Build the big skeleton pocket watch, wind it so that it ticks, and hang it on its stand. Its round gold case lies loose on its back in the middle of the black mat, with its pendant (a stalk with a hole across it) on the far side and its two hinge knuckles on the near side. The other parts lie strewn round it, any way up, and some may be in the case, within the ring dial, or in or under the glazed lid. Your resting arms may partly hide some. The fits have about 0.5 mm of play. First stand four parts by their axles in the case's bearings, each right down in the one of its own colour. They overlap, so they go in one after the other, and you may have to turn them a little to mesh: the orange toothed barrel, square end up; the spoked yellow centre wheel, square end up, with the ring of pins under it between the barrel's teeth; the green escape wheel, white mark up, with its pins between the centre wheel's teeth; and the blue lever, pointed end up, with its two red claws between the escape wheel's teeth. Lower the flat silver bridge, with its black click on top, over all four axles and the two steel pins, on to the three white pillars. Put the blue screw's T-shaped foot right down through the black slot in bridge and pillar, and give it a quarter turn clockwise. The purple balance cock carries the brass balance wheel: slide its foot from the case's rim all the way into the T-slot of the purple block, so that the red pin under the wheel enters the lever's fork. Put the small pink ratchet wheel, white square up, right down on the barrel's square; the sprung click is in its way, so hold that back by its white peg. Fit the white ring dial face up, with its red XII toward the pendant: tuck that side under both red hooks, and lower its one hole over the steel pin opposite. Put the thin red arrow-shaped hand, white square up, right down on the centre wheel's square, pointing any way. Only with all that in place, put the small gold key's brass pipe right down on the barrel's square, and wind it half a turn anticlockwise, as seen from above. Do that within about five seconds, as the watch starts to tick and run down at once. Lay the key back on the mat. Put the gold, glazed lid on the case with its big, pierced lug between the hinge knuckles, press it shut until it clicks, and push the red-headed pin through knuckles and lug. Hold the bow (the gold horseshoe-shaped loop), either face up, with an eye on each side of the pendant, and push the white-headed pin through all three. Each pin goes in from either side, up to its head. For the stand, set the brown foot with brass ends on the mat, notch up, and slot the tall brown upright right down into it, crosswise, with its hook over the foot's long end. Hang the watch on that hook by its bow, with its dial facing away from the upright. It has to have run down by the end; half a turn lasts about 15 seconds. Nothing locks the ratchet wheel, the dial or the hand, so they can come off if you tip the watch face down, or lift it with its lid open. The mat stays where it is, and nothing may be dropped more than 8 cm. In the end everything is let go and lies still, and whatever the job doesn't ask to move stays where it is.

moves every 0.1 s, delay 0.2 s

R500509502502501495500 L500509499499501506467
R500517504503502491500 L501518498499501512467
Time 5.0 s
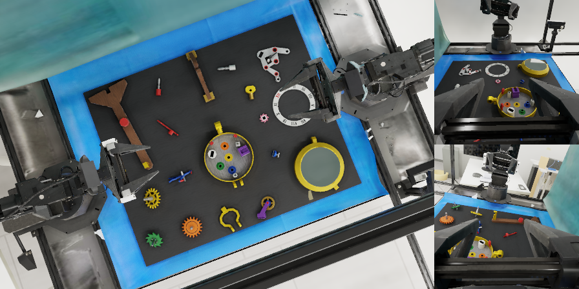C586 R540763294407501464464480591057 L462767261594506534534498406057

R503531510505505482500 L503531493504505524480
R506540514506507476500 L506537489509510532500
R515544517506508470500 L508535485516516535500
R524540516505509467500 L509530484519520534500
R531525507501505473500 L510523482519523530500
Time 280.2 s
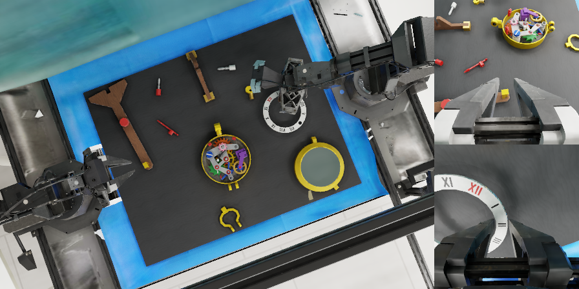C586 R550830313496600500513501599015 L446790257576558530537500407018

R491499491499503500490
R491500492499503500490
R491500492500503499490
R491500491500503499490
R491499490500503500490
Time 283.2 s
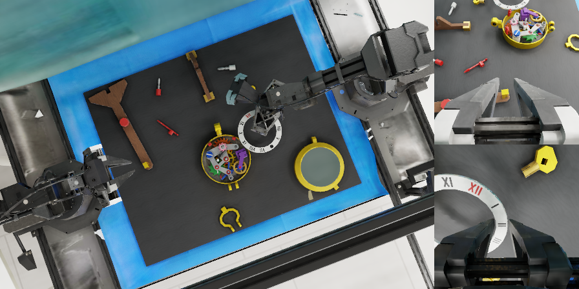C586 R535828298499600499538501593015 L446790257576558530537500407018

R491498490500503500490
R491498489500503500490
R490498488499503501490
R490498488499503501490
R490498488499503501490
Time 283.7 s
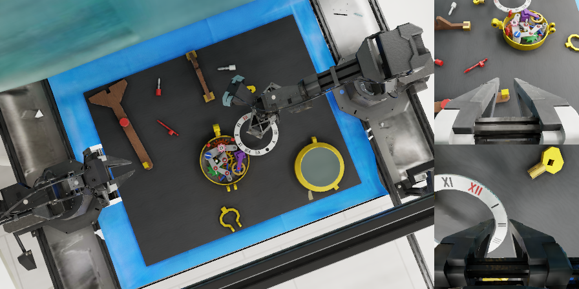C586 R533827295501600499542501591015 L446790257576558530537500407018

R489497488499503501490
R489497488499503501490
R489497488499503501490
R490498488499503501490
R490497488499503501490
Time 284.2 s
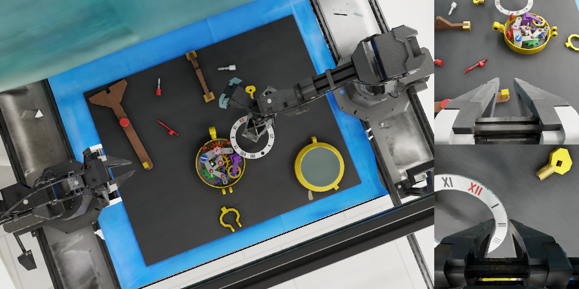C586 R531827293501600498546501589015 L446790257576558530537500407018

R489497488499504501490
R489497488499504501490
R490497488499503501490
R490497488499503501490
R490496487499503501490
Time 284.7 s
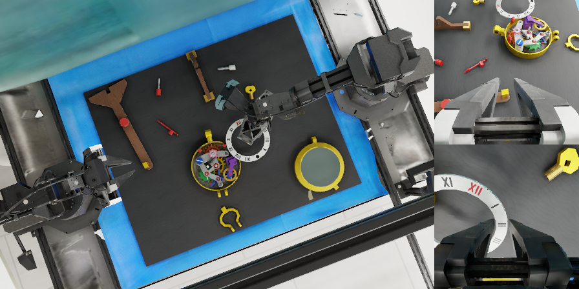C586 R528827290502600498550501587015 L446790257576558530537500407018

R489496487499503501490
R489497487499503501490
R490497488499503501490
R490497487499503501490
R490497488500503501490
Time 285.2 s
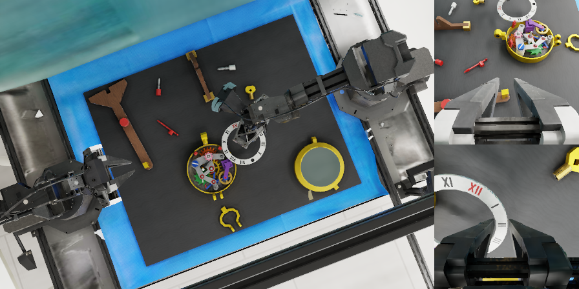C586 R526826287502600497554501584015 L446790257576558530537500407018

R490497488500503501490
R490497488499503501490
R490497488499503502490
R490496489499503501490
R490496488499503501490
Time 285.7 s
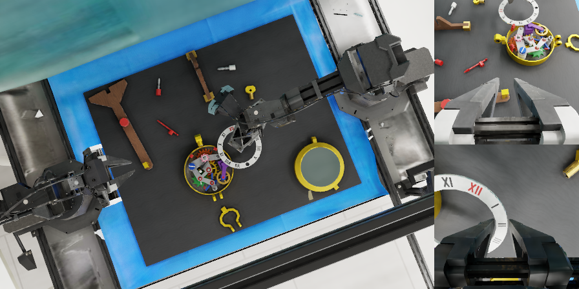C586 R523826285503600497558501582015 L446790257576558530537500407018

R490497489499503501490
R490496489499503501490
R490496489500503501490
R490496488499503501490
R490497488499503502490
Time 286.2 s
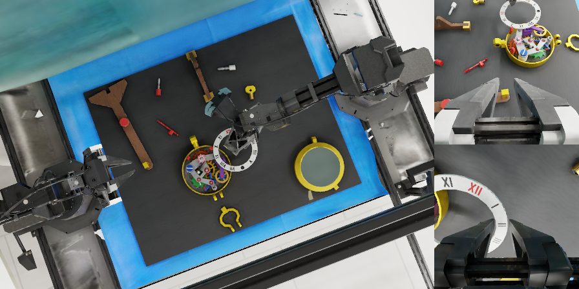C586 R521825281503600497562501578015 L446790257576558530537500407018

R490496489499503502490
R490497489500503501490
R490496489500503501490
R490496489499503501490
R492496491
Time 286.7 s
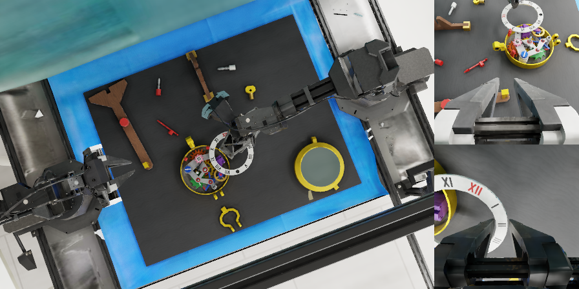C586 R518825278504600496565500576015 L446790257576558530537500407018

R494496494
R495496495
R496497495
R496497496
R496497495
R496497496
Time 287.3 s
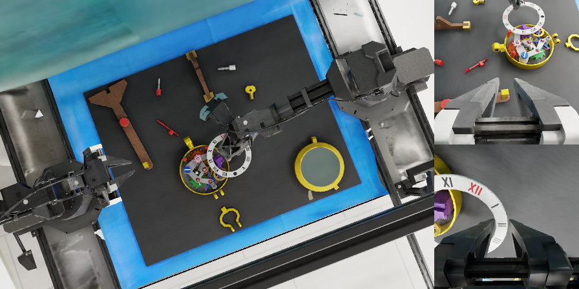C586 R517825277504600496566501575015 L446790257576558530537500407018

R497498498
R498499499
hold
hold
hold
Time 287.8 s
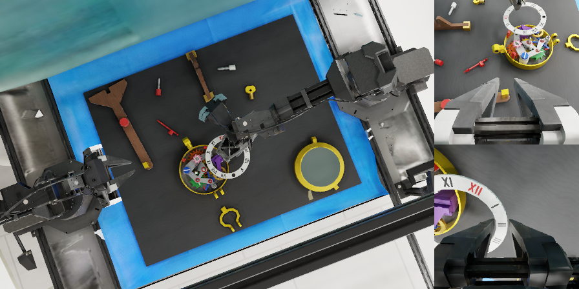C586 R516824276502600495566502575015 L446790257576558530537500407018

R498500498500501500490
R496499496500503500490
R495500494
R495499494500502499490
R500501497
R505504501501501498490
R505503501
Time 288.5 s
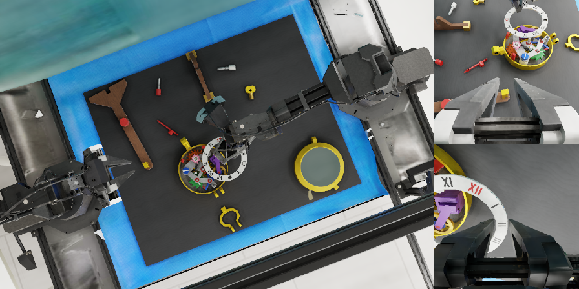C586 R515824274502600495569502573015 L446790257576558530537500407018

R504503502
R505503503
R504503503
R505503502
R504502502
R503502502
R503502501
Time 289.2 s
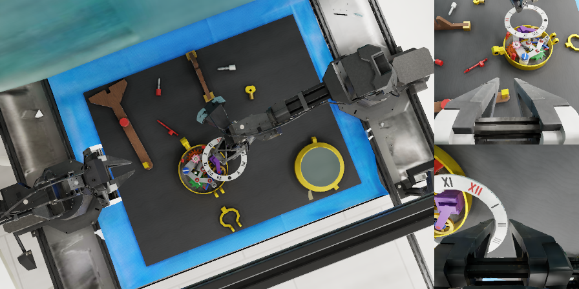C586 R515824274503600495569501572015 L446790257576558530537500407018

R502501500
hold
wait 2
R494498498500499501490
R489496497499497501490
R486496496499496502490
